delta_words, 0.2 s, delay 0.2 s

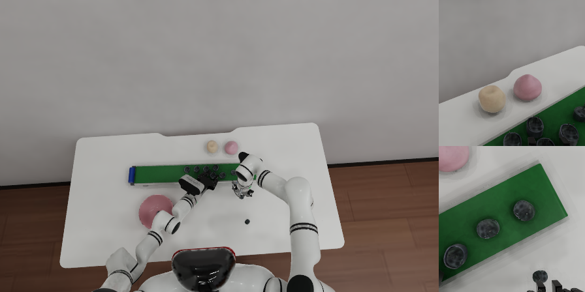R 85 1241 313, 0 100 0, 92 0 -39, 13. L -46 1239 393, 46 52 71, 84 0 -54, 34. Camera 1296, -1 92 40, 100 1 0

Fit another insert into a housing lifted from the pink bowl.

R left 3 near 1 tipaway 0 open 2 L left 2 near 1 tipaway 0 open 1
